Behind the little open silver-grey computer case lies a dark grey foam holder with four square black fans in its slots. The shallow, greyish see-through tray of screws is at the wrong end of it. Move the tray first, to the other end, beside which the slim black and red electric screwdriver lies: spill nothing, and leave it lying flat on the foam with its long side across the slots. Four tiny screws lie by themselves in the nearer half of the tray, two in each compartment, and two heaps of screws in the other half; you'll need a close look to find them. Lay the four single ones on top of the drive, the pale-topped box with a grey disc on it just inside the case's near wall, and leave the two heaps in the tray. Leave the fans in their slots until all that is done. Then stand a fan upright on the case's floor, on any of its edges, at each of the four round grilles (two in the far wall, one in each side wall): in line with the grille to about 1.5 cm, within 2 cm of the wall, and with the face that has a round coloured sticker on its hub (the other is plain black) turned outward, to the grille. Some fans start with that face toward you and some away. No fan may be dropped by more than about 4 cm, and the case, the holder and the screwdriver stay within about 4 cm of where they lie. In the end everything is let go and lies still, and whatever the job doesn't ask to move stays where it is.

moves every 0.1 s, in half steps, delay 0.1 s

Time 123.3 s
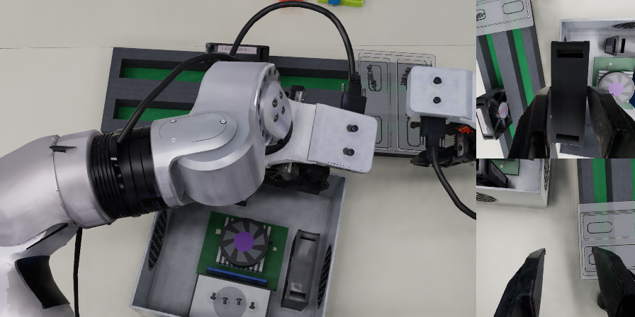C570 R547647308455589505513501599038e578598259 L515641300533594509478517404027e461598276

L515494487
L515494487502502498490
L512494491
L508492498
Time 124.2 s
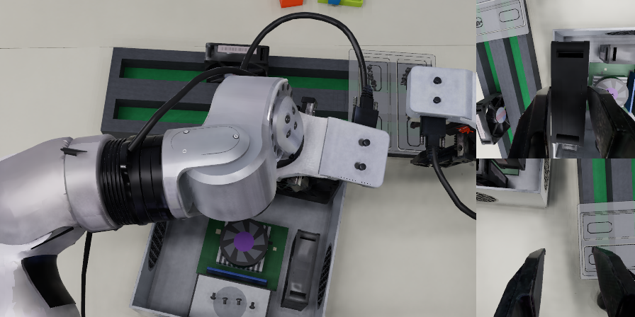C570 R547647308455589505513501599038e578598259 L517640298533594509478517404027e463599277

L504496500
hold
hold
hold
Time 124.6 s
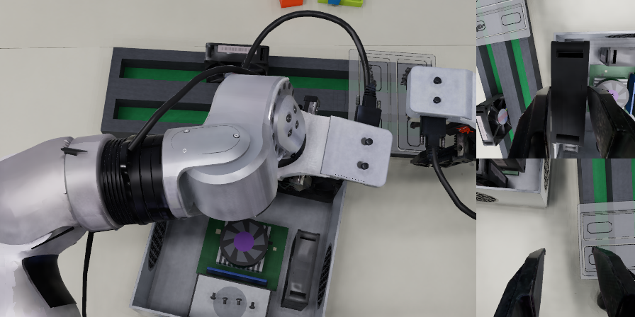C570 R547647308455589505513501599038e578598259 L518640298534593509477518404027e463599277

hold
L500530502504500498490
L504558506510500496490
L502558504510500496490
L502552504510500498490
L500550502506500500490
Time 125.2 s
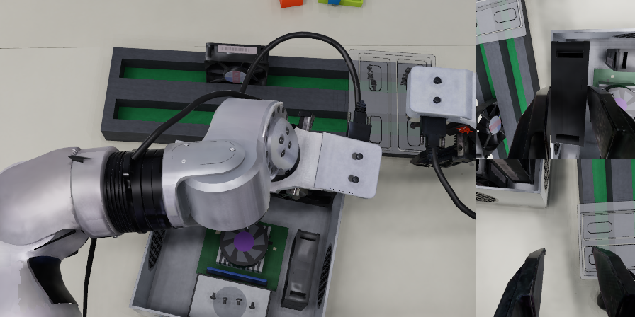C570 R547647308455589505513501599038e578598259 L518648298536592513479521405027e462605277

L500540500
L500536500
L502536502
L500538502
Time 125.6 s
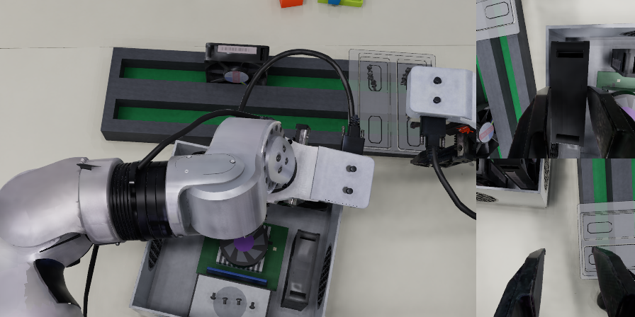C570 R547647308455589505513501599038e578598259 L518655298536592514479523405027e461610277

L500532504
L498526504
L500518500
L500518500
